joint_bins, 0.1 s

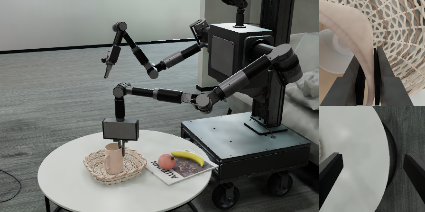R joints 151 -77 -89 -84 29 120 17, 626 -322 319, 41 27 -87, -5 -95 -32, 50. L joints -147 -98 137 -44 -34 93 82, 677 190 94, -1 0 -100, -88 48 1, 5. Camera 1035 1678 878, -32 -88 -34, -94 34 0

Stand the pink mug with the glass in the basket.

128 128 128 128 128 128 128 155 129 128 128 127 128 128 128 0
